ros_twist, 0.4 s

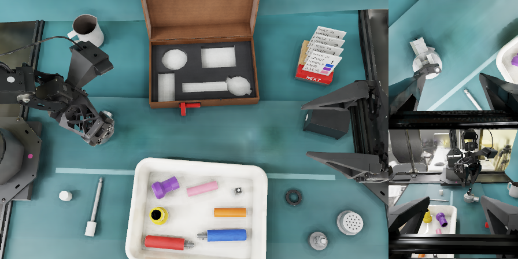R -2 -181 293, 0 100 -1, 100 0 -1, 69. L 65 209 118, 5 -27 -96, -63 -76 18, 69. Camera -159 -11 792, 30 3 -95, 2 -100 -2

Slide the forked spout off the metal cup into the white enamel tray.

right_twist: {linear: {x: 0.000, y: 0.000, z: 0.000}, angular: {x: 0.00, y: 0.00, z: 0.00}}
right_gripper: {position: 0.069}
left_twist: {linear: {x: -0.009, y: 0.102, z: -0.081}, angular: {x: 0.65, y: 0.23, z: 0.59}}
left_gripper: {position: 0.069}
